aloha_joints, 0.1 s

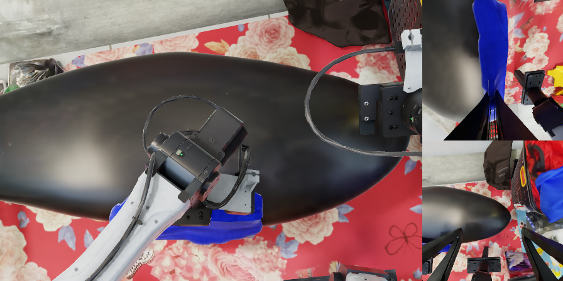R joints -13 76 99 -83 -6 -12, 277 -263 507, 51 -2 -86, 0 -100 2, 98. L joints -43 86 78 -84 0 53, 181 46 356, -2 2 -100, -99 11 2, 9. Camera 46 25 1237, 25 -2 -97, -10 -100 0
[-0.750, 1.505, 1.366, -1.458, 0.004, 0.930, 0.09, -0.231, 1.330, 1.731, -1.444, -0.100, -0.213, 1.00]

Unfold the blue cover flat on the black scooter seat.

[-0.658, 1.629, 1.494, -1.445, -0.003, 1.056, 0.00, -0.231, 1.330, 1.731, -1.444, -0.100, -0.213, 1.00]
